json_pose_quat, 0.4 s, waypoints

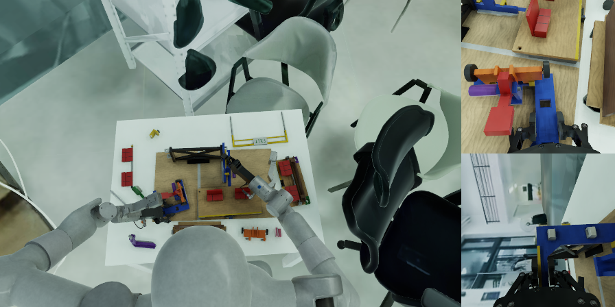R 506 -46 119, 73 68 0, 0 0 -100, 13. L 349 177 20, 18 -73 -66, -97 -23 0, 28. Camera 18 -35 1278, 40 -2 -92, -7 -100 -1
{"right": {"position": [0.506, -0.046, 0.119], "rotation": [0.649, -0.648, 0.283, -0.279], "gripper": 0.013}, "left": {"position": [0.349, 0.177, 0.020], "rotation": [0.255, 0.714, -0.565, 0.325], "gripper": 0.028}}

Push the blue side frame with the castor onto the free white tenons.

{"right": {"gripper": 0.000}, "left": {"position": [0.351, 0.176, 0.042], "rotation": [0.250, 0.700, -0.582, 0.328], "gripper": 0.000}}
